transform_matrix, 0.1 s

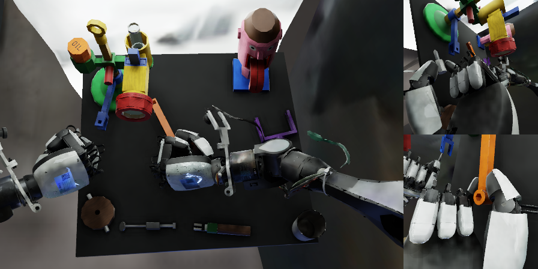R 468 46 38, 55 28 -79, 44 -90 -2, 14, tips 43 86 59, 44 47 64, 24 70 -1, 38 69 -17, 50 68 -32. L 459 246 60, 65 -4 -76, 12 -98 15, 14, tips 23 -87 74, 22 -45 75, 20 -72 15, 37 -71 4, 53 -69 -8. Camera 150 -3 854, 37 -2 -93, -3 -100 0
right matrix: 0.714 0.437 0.547 0.468 0.334 -0.899 0.282 0.046 0.615 -0.019 -0.788 0.038; gripper: 0.014; thumb: 0.043 0.086 0.059; index: 0.044 0.047 0.064; middle: 0.024 0.070 -0.001; ring: 0.038 0.069 -0.017; little: 0.050 0.068 -0.032
left matrix: 0.752 0.119 0.648 0.459 0.189 -0.981 -0.039 0.246 0.631 0.152 -0.760 0.060; gripper: 0.014; thumb: 0.023 -0.087 0.074; index: 0.022 -0.045 0.075; middle: 0.020 -0.072 0.015; ring: 0.037 -0.071 0.004; little: 0.053 -0.069 -0.008

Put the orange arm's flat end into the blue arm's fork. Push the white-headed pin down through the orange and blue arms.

right matrix: 0.721 0.417 0.553 0.434 0.317 -0.909 0.271 0.063 0.616 -0.020 -0.788 0.042; gripper: 0.000
left matrix: 0.750 0.208 0.628 0.460 0.294 -0.955 -0.035 0.246 0.593 0.211 -0.777 0.072; gripper: 0.000
